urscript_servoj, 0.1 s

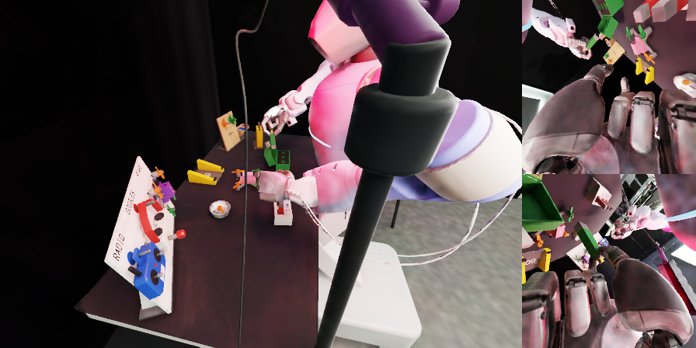R joints 66 -81 1 129 -69 -14 -2, 322 -93 199, -4 81 -59, -100 1 9, 13, tips -47 -78 196, -45 -100 196, -28 -75 101, -8 -76 93, 11 -84 84. L joints 28 -91 19 127 -57 -34 15, 302 177 163, 16 -88 -45, 94 28 -20, 27, tips -48 77 195, -46 112 194, -28 79 96, -7 80 91, 13 87 82. Camera 236 816 597, 12 -82 -55, -99 -15 0
servoj([1.1459, -1.4207, 0.0137, 2.2506, -1.2074, -0.2504, -0.0281]) # right
rq_move(219) # right
set_thumb([-0.047, -0.078, 0.196]) # right
set_index([-0.045, -0.100, 0.196]) # right
set_middle([-0.028, -0.075, 0.101]) # right
set_ring([-0.008, -0.076, 0.093]) # right
set_little([0.011, -0.084, 0.084]) # right
servoj([0.4915, -1.5911, 0.3309, 2.2188, -0.9914, -0.5926, 0.2550]) # left
rq_move(184) # left
set_thumb([-0.048, 0.077, 0.195]) # left
set_index([-0.046, 0.112, 0.194]) # left
set_middle([-0.028, 0.079, 0.096]) # left
set_ring([-0.007, 0.080, 0.091]) # left
set_little([0.013, 0.087, 0.082]) # left

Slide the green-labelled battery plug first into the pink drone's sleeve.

servoj([1.1532, -1.4045, 0.0266, 2.2400, -1.1456, -0.2548, -0.0453]) # right
rq_move(239) # right
set_middle([-0.028, -0.074, 0.101]) # right
servoj([0.5031, -1.5570, 0.3433, 2.2223, -0.9351, -0.5845, 0.2381]) # left
rq_move(177) # left
